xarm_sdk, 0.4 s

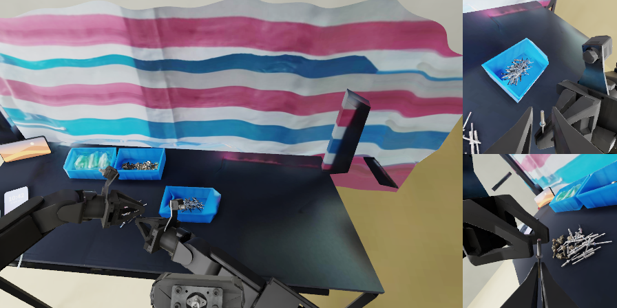R 382 208 94, 47 88 -8, 61 -39 -69, 3. L 404 208 125, 26 -84 -47, -76 -48 44, 20. Camera 4 -29 883, 62 1 -79, 5 -100 3
right.set_servo_cartesian([381.9, 208.0, 93.7, -96.7, -45.7, -23.1])
right.set_gripper_position(24)
left.set_servo_cartesian([404.0, 208.4, 125.0, 136.5, -50.0, -21.7])
left.set_gripper_position(169)

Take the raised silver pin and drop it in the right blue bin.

right.set_servo_cartesian([392.2, 196.4, 96.2, -102.4, -48.3, -18.8])
right.set_gripper_position(0)
left.set_servo_cartesian([402.3, 232.3, 132.8, 143.0, -49.6, -27.1])
left.set_gripper_position(190)
